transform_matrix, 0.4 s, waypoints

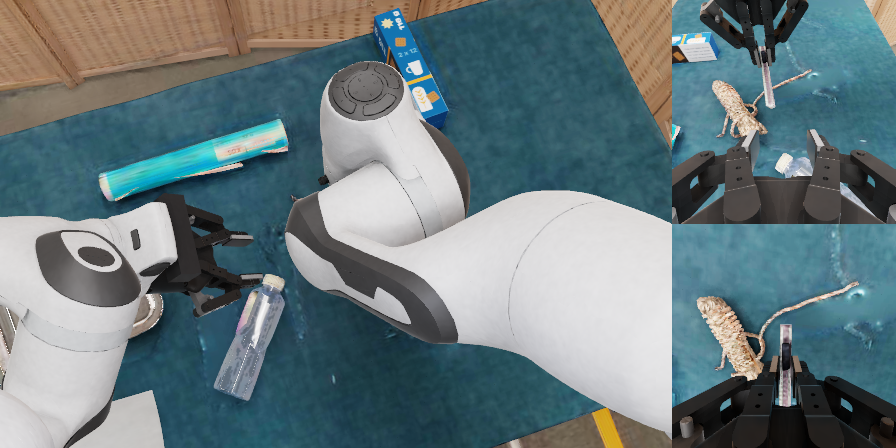R 469 -101 145, 0 -2 -100, -98 -21 0, 10. L 429 63 186, 6 -70 -71, -100 -5 -3, 43. Camera 169 3 995, 33 -8 -94, -23 -97 0
right matrix: 0.206 -0.979 0.000 0.469 -0.978 -0.206 -0.021 -0.101 0.021 0.004 -1.000 0.145; gripper: 0.010
left matrix: 0.013 -0.998 0.056 0.429 -0.708 -0.049 -0.704 0.063 0.706 -0.031 -0.708 0.186; gripper: 0.043

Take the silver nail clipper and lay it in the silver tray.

right matrix: 0.059 -0.998 0.001 0.436 -0.998 -0.059 -0.006 -0.065 0.006 -0.001 -1.000 0.154; gripper: 0.000
left matrix: -0.005 -1.000 -0.001 0.426 -0.696 0.004 -0.718 0.034 0.718 -0.003 -0.696 0.169
